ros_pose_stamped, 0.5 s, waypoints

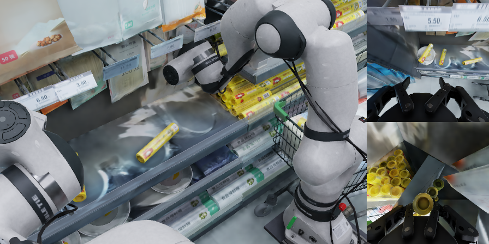R 647 -491 262, 34 -90 -26, 59 -1 81, 47. L 353 361 412, 51 1 -86, 2 -100 -1, 89. Camera -264 384 1052, 58 -45 -68, -61 -79 0
right_pose: {position: {x: 0.6466, y: -0.4912, z: 0.2624}, orientation: {x: 0.708, y: 0.360, z: -0.067, w: 0.603}}
right_gripper: {position: 0.0472}
left_pose: {position: {x: 0.3529, y: 0.3607, z: 0.4119}, orientation: {x: -0.964, y: -0.008, z: -0.265, w: 0.005}}
left_gripper: {position: 0.0886}

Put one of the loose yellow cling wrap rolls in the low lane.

right_pose: {position: {x: 0.6681, y: -0.4915, z: 0.2616}, orientation: {x: 0.703, y: 0.361, z: -0.054, w: 0.610}}
right_gripper: {position: 0.0641}
